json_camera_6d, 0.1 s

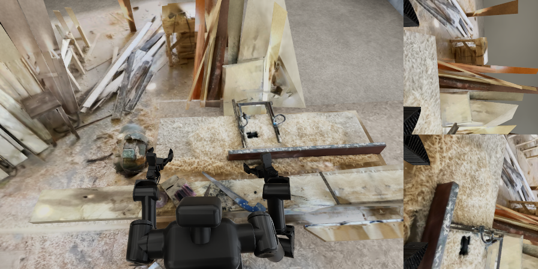R 306 162 1363, -25 -28 93, 95 -27 18, 105. L -245 83 1403, 12 -66 74, 99 6 -11, 105. Camera 1317, -3 -56 -83
{"right": {"position": [0.306, 0.162, 1.363], "rotation": [-0.200, -0.922, -0.333, 0.947, -0.269, 0.176], "gripper": 0.105}, "left": {"position": [-0.245, 0.083, 1.403], "rotation": [-0.026, -0.751, -0.659, 0.993, 0.058, -0.106], "gripper": 0.105}}

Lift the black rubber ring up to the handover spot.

{"right": {"position": [0.306, 0.166, 1.360], "rotation": [-0.204, -0.920, -0.334, 0.944, -0.275, 0.180], "gripper": 0.105}, "left": {"position": [-0.242, 0.087, 1.400], "rotation": [-0.004, -0.757, -0.654, 0.989, 0.092, -0.112], "gripper": 0.105}}
